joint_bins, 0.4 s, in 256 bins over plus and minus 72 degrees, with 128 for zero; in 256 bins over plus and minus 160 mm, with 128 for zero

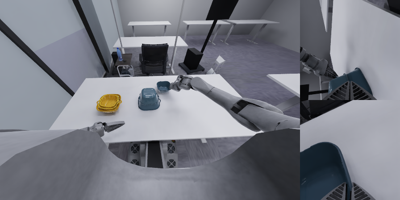R joints -38 -40 -47 -86 97 -22 -44, 550 -192 60, 65 8 -75, -23 -93 -29, 5. L joints 118 36 -33 -104 91 -70 34, 123 210 142, 48 -82 -30, -16 26 -95, 0. Base. Head 0 51. Camera -113 25 672, 63 0 -77, 0 -100 -1

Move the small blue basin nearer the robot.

129 125 132 119 135 124 119 0 128 128 128 128 128 128 128 0 128 128 128 128 128
